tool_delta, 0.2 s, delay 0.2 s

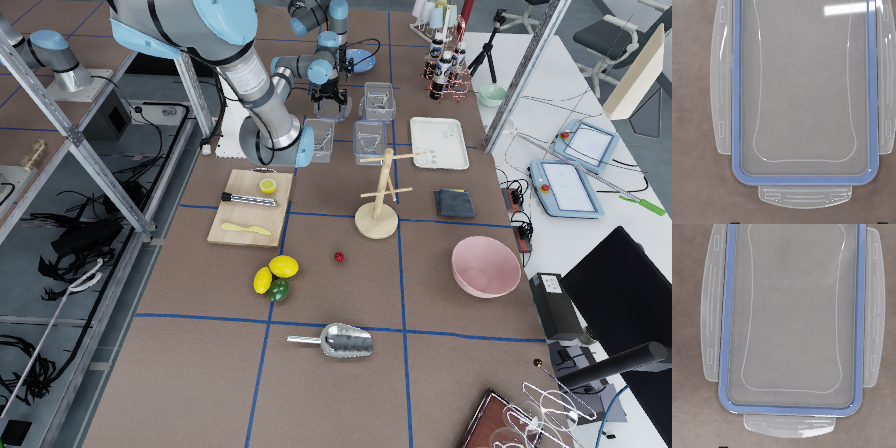R -19 938 1252, 1 100 5, 99 0 -15, 88. L 14 940 1479, -1 100 -5, -99 -1 15, 88. Camera 1002, 1 82 57, 100 -1 0

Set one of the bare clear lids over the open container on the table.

R495498556500500500500 L499501554500500500500
